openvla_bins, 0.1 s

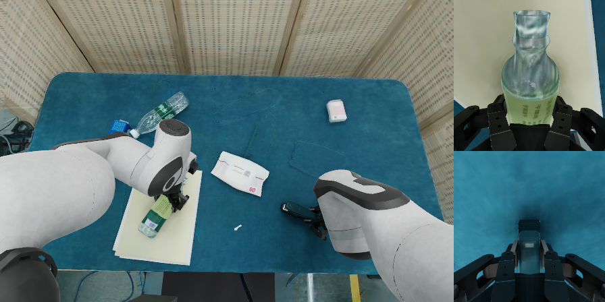R 262 202 826, -32 21 92, -40 85 -33, 26. L -190 164 838, -22 67 71, 85 48 -19, 52. Camera 878, 0 -36 -93

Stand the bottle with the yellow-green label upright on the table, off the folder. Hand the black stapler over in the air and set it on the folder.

128 126 121 128 128 128 1 128 125 121 128 128 128 36
